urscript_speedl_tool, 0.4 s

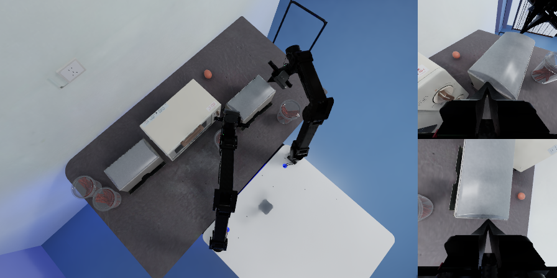R 311 1137 625, -52 85 2, -70 -44 56, 0. L 125 1150 448, 21 55 81, 97 -1 -25, 0. Camera 1314, 0 96 26, 100 0 0

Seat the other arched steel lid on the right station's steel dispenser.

speedl(in_tool([0.001, -0.006, 0.002, 0.00, 0.00, 0.00]), a=5) # right
rq_move(255) # right
speedl(in_tool([0.017, -0.005, -0.009, 0.00, -0.01, 0.01]), a=5) # left
rq_move(255) # left
